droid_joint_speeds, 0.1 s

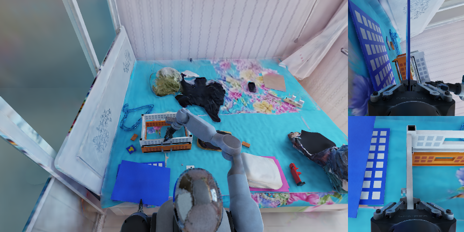R joints 28 84 -60 48 32 -33 -67, 605 130 165, -4 46 -89, 100 5 -1, 12. L joints 129 -62 -21 -114 -105 -31 48, 207 272 88, 100 3 -2, 2 -26 97, 5. Camera -120 66 1236, 67 -1 -74, -2 -100 0

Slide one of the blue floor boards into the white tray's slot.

[0.10, -0.13, 0.04, 0.16, 0.03, -0.14, 0.00, 1.00, 0.26, -0.30, -0.39, -0.27, 1.12, -0.14, -0.27, 1.00]
